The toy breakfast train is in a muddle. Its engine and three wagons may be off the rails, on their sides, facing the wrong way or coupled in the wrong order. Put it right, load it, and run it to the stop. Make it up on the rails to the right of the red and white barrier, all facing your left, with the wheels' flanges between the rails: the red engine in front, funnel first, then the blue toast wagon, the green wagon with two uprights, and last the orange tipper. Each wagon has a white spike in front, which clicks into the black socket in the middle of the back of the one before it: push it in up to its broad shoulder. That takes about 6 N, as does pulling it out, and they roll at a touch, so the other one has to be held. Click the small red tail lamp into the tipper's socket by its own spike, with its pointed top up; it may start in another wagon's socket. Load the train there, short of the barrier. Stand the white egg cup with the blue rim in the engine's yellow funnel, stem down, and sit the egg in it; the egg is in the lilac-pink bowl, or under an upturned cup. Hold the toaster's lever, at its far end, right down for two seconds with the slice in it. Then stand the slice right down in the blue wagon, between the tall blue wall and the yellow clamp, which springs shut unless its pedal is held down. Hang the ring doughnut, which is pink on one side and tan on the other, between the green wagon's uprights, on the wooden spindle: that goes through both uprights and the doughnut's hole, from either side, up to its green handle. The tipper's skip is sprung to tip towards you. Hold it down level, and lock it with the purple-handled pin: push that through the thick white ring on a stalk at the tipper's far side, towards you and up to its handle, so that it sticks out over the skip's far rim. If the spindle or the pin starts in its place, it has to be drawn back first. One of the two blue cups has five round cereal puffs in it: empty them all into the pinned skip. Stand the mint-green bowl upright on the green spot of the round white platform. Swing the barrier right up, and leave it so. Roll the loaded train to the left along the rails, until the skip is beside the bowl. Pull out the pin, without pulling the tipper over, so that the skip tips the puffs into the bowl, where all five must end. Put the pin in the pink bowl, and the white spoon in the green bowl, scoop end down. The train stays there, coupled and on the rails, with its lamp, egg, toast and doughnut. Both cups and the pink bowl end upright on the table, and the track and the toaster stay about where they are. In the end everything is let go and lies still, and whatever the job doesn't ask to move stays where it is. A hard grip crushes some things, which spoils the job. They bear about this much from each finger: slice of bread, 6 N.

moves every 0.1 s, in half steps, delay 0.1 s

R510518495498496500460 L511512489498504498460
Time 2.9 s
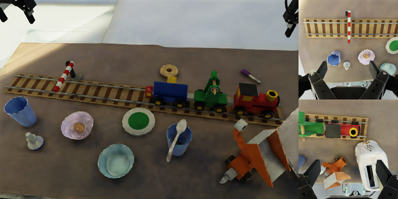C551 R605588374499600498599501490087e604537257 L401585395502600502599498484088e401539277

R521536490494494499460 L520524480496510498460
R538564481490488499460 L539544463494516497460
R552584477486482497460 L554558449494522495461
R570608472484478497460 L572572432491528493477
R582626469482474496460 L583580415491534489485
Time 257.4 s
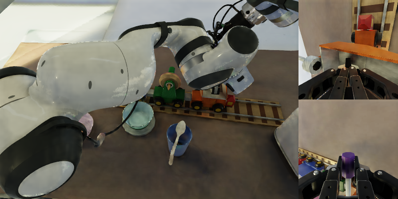C551 R564636431443582508581557486020e609570306 L557644389508588547486547413001e453567294

L500508496
R499498494 L500508496
R499498490 L500508496
R499498486 L500508496
R496498482 L500508496
R498498478 L500508496
R498498474 L500508496
R498498472 L500508496
R499496470 L500508496
R499494468 L500508496
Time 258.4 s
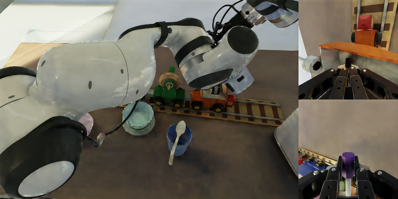C551 R563636431443581508580558485020e609569306 L557644389508588547486547413001e453567294

R499494468 L500508496
R501494468 L500508496
R503494470 L500508496
R503496470 L500508496
R503496468 L500508496
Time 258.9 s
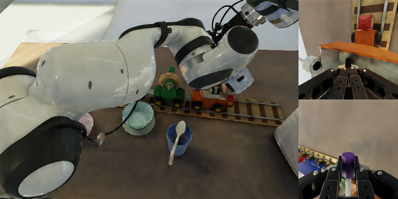C551 R562635429443582507580558485020e609568304 L557644389508588547486547413001e453567294

R505496467 L500508496
R505496465 L500508496
R507496463 L500508496
R507496461 L500508496
R507498463 L500508496
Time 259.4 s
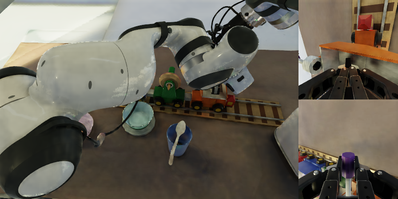C551 R562635427443582507580558484020e608565302 L557644389508588547486547413001e453567294

R503498460 L500508496
R500498458 L500508496
R501498460 L500508496
R500498458 L500508496
R498496456 L500508496
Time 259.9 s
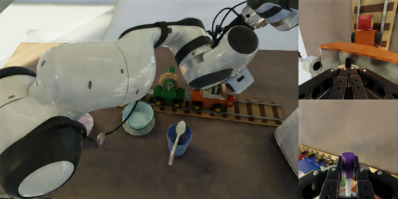C551 R562635424443582507580557484020e609563300 L557644389507588547486547413001e453567294

R498496456 L500508496
R496498456 L500508496
R496498456 L500508496
R498498458 L500508496
R498496458 L500508496
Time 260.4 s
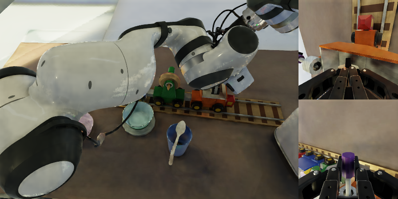C551 R561635421443582507580557484020e608560298 L557644389507588547486547413001e453567294

R498496456506500499490 L500508496
R498496458 L500508496
R498498456 L500508496
R498498454 L500508496
R498498456 L500508496
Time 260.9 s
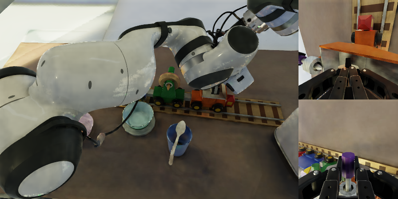C551 R561635418443582508580558483020e608557295 L557644389507588547486547413001e453567294

R498498456 L500508496
R498498456 L500508496
R498498458 L500508496
R499498464 L500508496
R501498468 L500508496
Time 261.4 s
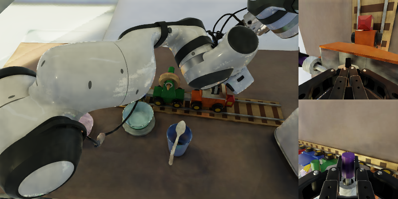C551 R560635415443582508580558483020e608555292 L557644389507588547486547413001e453567294

R502498472 L500508496
R502498476 L500508496
R502498476 L500508496
R502498478 L500508496
R502498478 L500508496
R502498478 L500508496
R502498478 L500508496
R502498478 L500508496
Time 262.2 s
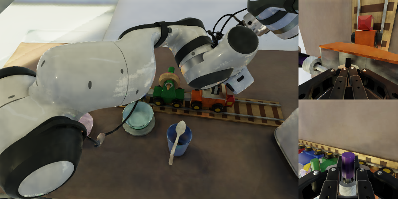C551 R560635414443582508580558484020e608554291 L557644389507588547486547413001e453567294

R502500476 L500508496
R502502478 L500508496
R502502482 L500508496
R503502488 L500508496
R501502492 L498508498
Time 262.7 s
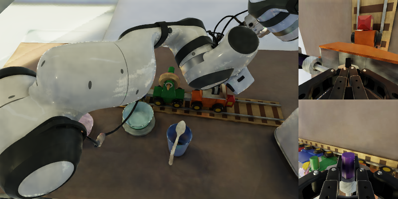C551 R560635412443582510581558486020e608552289 L557644389508588546486547413001e453567294

R501502494 L498508498
R501502494 L498508498
R501502494 L498508498
R501502494 L498508498
R501502494 L498508498
R501502494 L498508498
R501502494 L498508498
R502502496 L498508498
R500502496 L498508498
R500502496 L498508498
R500502496 L496508498
R500502496498500500524 L496508500
R500502496498500500524 L496508500
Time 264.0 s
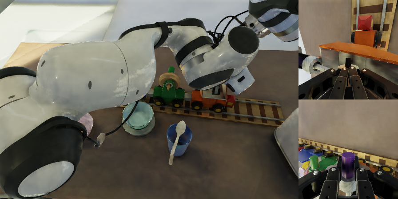C551 R561635411443582510580558485020e608552288 L557644389508588546485547413001e453567294

R500502496498500500524 L496508500
R500502498498498500515 L496508500
L496508500
R500504502 L496508500
R500504502 L496508500
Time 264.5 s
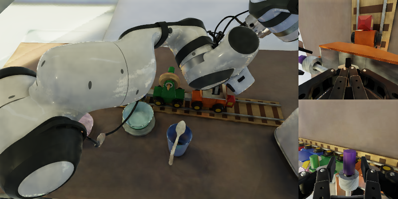C551 R560634411443582510580558485044e608551288 L557644389508588546485547413001e453567294

R500504502 L496508500
R500504502 L496508500
R500504504 L496508500
R501504506 L496508500
R501504506 L496508500
R501504506 L495494492
R501504506 L495480484
R512486503 L492460475
R524470502 L491440465
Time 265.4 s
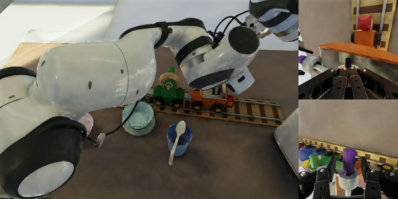C551 R560635410443582509580558485044e608551288 L557644388508588546485547413001e453566294

R545446490498498498500 L478414456502504502500
R562430479497498494500 L464394453504508504500
R584432445493492487500 L419408465509528513500
R599446413488488477500 L375432475514544523500
R613462388483484469500 L336456486519558532500
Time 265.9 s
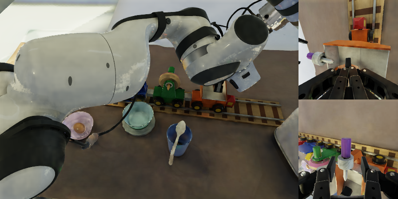C551 R569625406443582505581557486044e610549284 L555635383508589546476546414001e448560290

R617474371481482464500 L315470494525568534500
R621482363479480462500 L307476493527572538500
R622484359479480462500 L306478485527574538500
R623484361479480464500 L309478478528574540500
R625484361479480464500 L313478478528574542500
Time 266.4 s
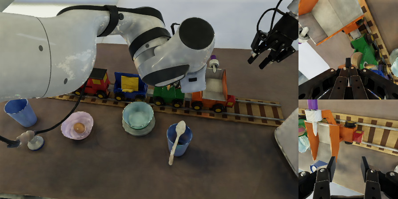C551 R589619382459590486591540491044e609543272 L526633385507585552433542440001e430546283

R625482361479480464500 L317488478528572544500
R625480363479480464500 L324498479528572544500
R625478363479478464500 L338514480526570542500
R625478363479478464500 L350528479524568542500
R621478367479480466500 L372536479521560536500
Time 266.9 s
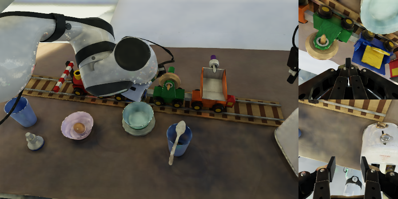C551 R611615356480592467598521500044e608539262 L495636386507580560404522483001e415539273

R617478371479480468500 L392538477519552532500
R606480384481482469500 L418528477516542525500
R596480399486484473500 L438518477514536519500
R579484419488488477500 L462500479509524509500
R569486434492490479500 L478488480506514501500
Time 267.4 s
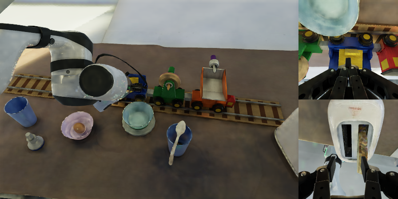C551 R629611335498588453599508510044e605536252 L477646386508576564401501512001e410538272

R551490458494492482500 L488480481506510499500
R536492477499494486500 L492476483506508497500
R527492488501496490500 L492476483506506495500
R526492494501498490500 L492476483504506496500
R526492496501498490500 L492476483504506496500
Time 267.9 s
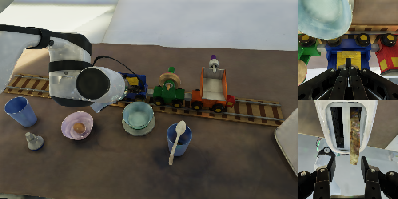C551 R633611328503586450599504513044e604536248 L476647386508576565401498515001e409538272

R526492496501498490500 L492476483504506496500
R526492496501498490500 L492476483504506496500
R526492496501498490500 L492476483504504496500
R526492496501498490500 L490478483504504496500
R518494496501498492500 L492482483504504496500
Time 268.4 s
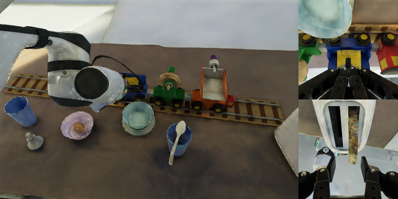C551 R634610328504586450599503513044e604536248 L476646386509576565401499515001e409538271

R510496499 L493486485
R504498502 L493486487
L493486487
L493486487
L493486487
L493486487
L493486487
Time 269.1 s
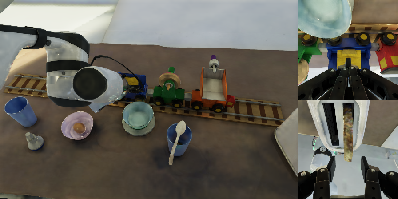C551 R636610328506586450599501513044e604536248 L476646385510575565401499516001e409538271

L493486487
L493488489
L495490490
L499494494
L504498496
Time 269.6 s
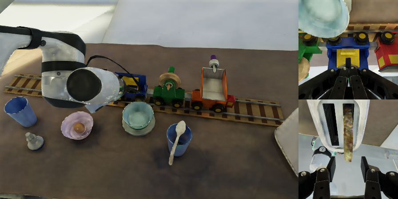C551 R636610328507586450599500514044e604536248 L475644384511575566402500518001e407538269

L504500498
L504502500
L504502500
R501514492 L504500500
R503528484 L504500500
R502542476 L504500500
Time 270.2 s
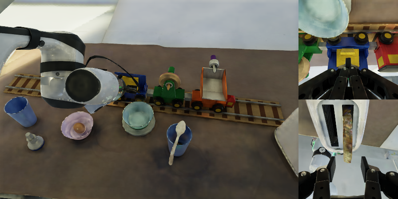C551 R636611328507586450599500514044e604536247 L475644384512574566402500518001e407538269

R504544472 L504500500
R502536474 L504500500
R502528478 L504500500
R500522482 L504500500
R501518484 L504500500
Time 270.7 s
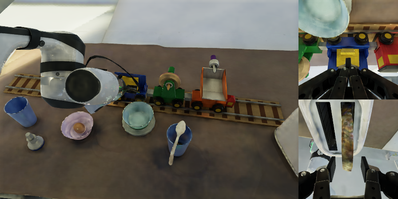C551 R637618324507586450599500514044e603535245 L475644384512574566401500517001e407538269

R501514488 L504500500
R501514490
R503514490
R503514490
R503514490
